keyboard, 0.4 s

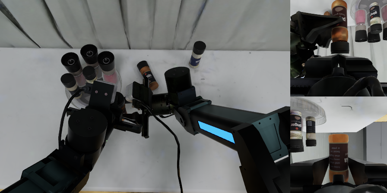R -75 573 239, -96 28 1, -2 -2 -100, 37. L -76 495 230, 24 46 86, -96 0 27, 0. Camera 719, -1 90 44, 100 1 0

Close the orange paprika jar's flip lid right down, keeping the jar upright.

R> r2 x19 L> r13 k1 e3 j1 z40
